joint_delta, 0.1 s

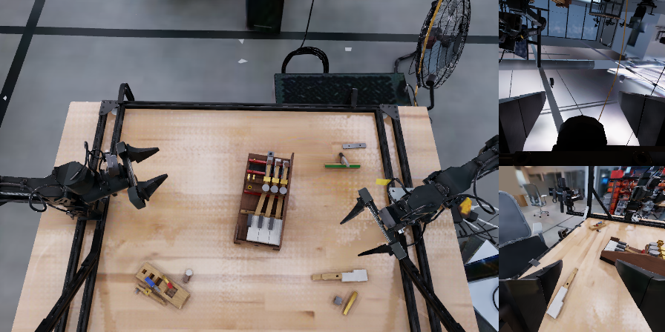R joints 32 18 17 -22 6 2, -106 -249 169, -37 84 -39, 91 42 3, 80. L joints -2 1 1 5 -26 -6, 62 234 212, 40 -91 9, 91 38 -15, 80. Camera -321 20 1040, 42 -1 -91, 1 -100 2

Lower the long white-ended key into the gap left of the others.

R524651588409449506500
